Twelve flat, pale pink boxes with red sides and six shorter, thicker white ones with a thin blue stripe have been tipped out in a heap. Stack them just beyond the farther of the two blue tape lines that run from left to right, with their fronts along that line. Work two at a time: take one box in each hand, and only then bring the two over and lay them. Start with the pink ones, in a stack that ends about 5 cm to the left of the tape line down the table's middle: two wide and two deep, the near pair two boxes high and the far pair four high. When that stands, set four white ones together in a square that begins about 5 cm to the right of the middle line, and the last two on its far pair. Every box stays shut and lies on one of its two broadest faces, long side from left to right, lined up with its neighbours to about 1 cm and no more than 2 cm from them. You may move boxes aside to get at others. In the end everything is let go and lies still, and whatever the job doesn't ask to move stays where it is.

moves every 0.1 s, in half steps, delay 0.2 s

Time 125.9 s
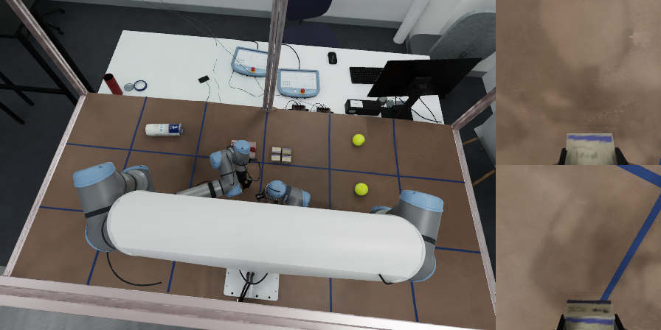C565 R531880385491596525404499472052 L491882392493596472599503483052

R540548516502556498490 L540500514636492476490
R530556513502536500490 L547498511630494476490
R517550508500520500490 L547498505615494480490
R508544503500510500490 L540500502601496483490
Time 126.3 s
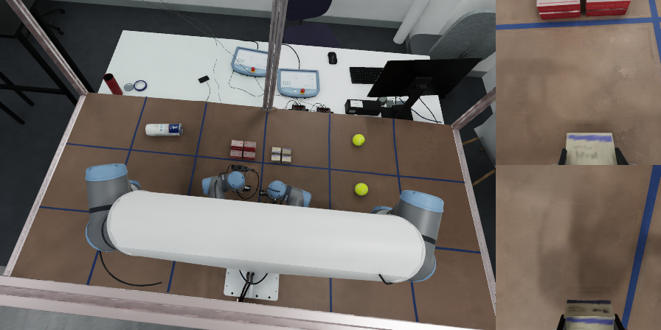C565 R539884387501596527400500503052 L492884395501596528599503487052

R506536499 L528514499571498489490
R504526498 L518530496545498491490
R502518498 L510536497524500496490
R502510498 L506538497512500497490
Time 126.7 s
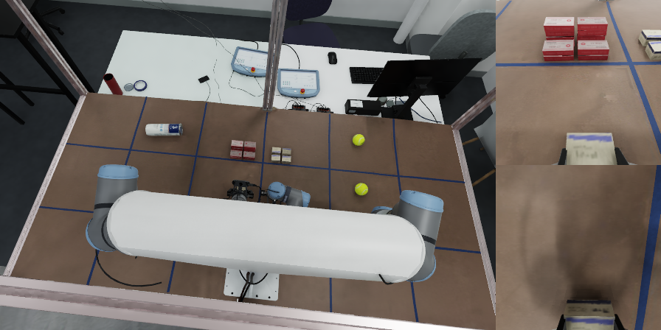C565 R540890388502596527400500510052 L497885396506575565599501489052

R502506500500500500535 L504532498
R502504500500500500535 L504524498
R502502500500500500535 L504514498
R502502500500500500535 L504508498
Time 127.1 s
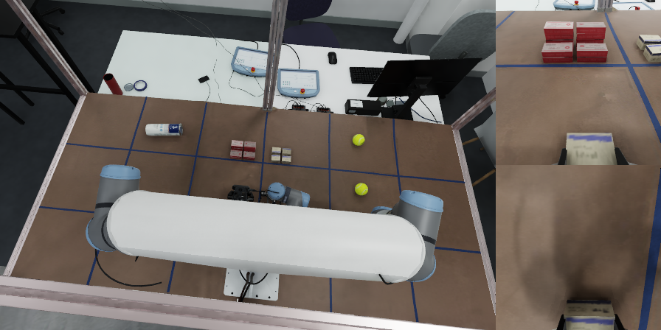C565 R540891387502596527401500510052 L497889396507570571599500489052

R502492496500500500532 L504504498500500500534
R499484494500500500516 L504502498500500500534
R499462490 L504500498500500500534
R498444484500498500500 L504500498500500500534
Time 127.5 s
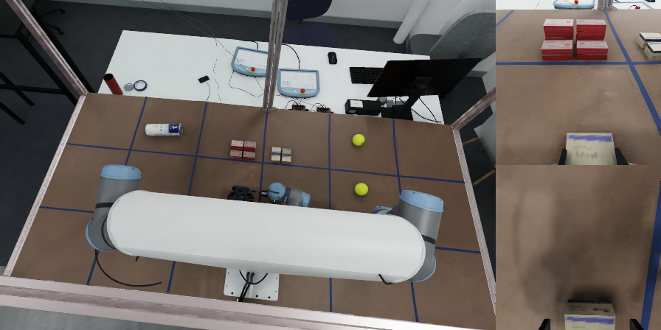C565 R540891387502596527401500510086 L498891395507570571599500489052

R508442485500470500468 L502492500500500500533
R519448486500442500468 L502482500500500500516
R533458489500412500468 L500462500
R544464493500388500490 L500442502498496500500
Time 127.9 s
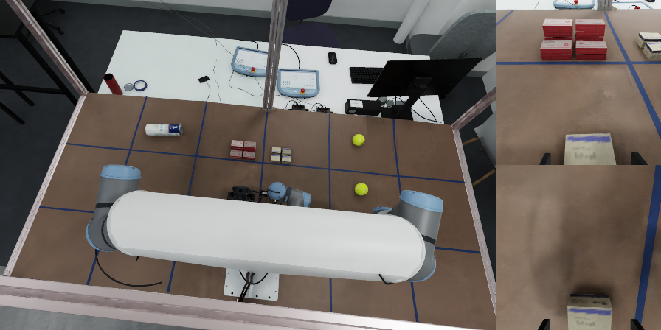C565 R540886386501596527400500506086 L498891395507570571599500489086

R544470497500374500480 L486446501482474500500
R540474500500366500495 L474452505466450500500
R526478503500362500500 L462462504449426495468
R513480507500360500500 L454470503439406490468
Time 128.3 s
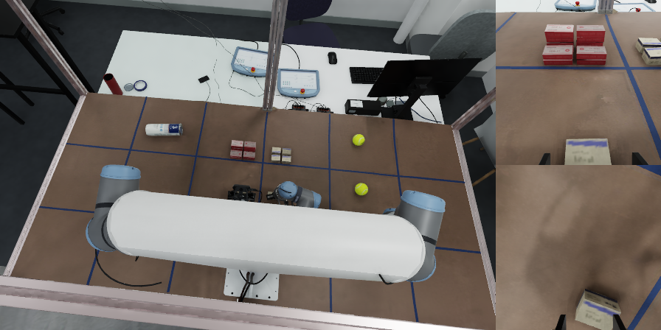C565 R545882385491597524406500465054 L498886395505572569600500493086

R499484508500366500500 L452474501432394483468
R489488511500372500500 L454476501429388475490
R487492511500388500500 L466478500430384467479
R485492514500402502500 L476478499433384459495
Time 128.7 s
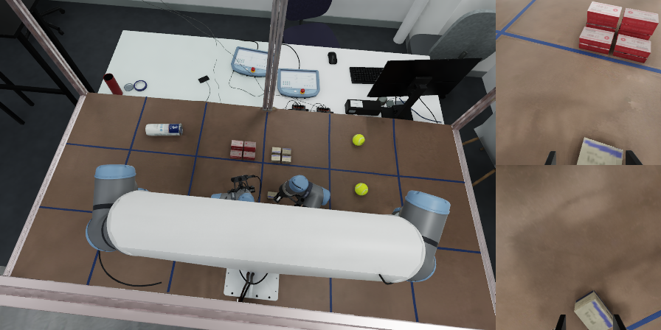C565 R547880385479597515441500419055 L493883395487586549596499527068

R489494513500426502500 L492482499438384450500
R493494511500444502500 L504482500444384444500
R497494508500464502500 L516484502454388441500
R499494506500480500500 L518488502462394440500
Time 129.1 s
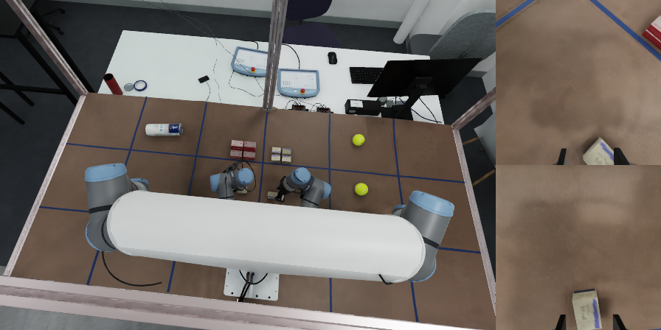C565 R546880386475597505479499402055 L490881395487598515572499570054

R498496504500490500500 L517490504472408445500
R498496504 L513490505479420450500
R500498504 L505492506486440461500
R498496504 L500494504491454471500
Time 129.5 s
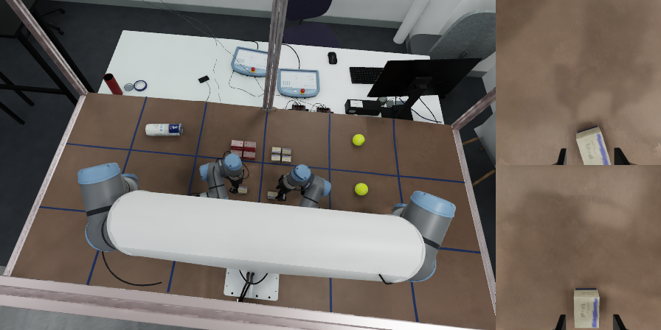C565 R545880386474597502491499400055 L493880395509600498534499594054

R500496504 L496496504494472481500
R500498502 L496498502497484488500
L496498502497492494500
L496500502
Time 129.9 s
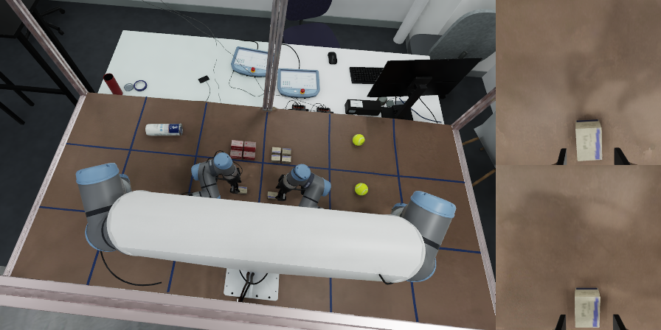C565 R545879387475597501491499400055 L493879395524597497513500599054

L496500502
L496500502
L496500502
hold
